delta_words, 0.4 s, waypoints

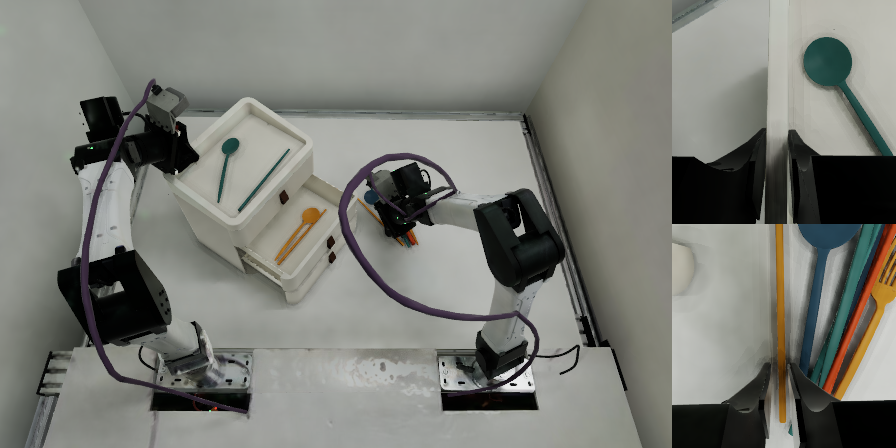R 159 947 535, -31 87 38, 78 1 62, 11. L -294 697 575, 49 51 71, 83 -2 -56, 16. Camera 964, 2 87 50, 100 -2 0

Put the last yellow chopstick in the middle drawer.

R right 2 up 1 near 1 tipaway 0 close 11 L right 0 tipaway 0 close 16
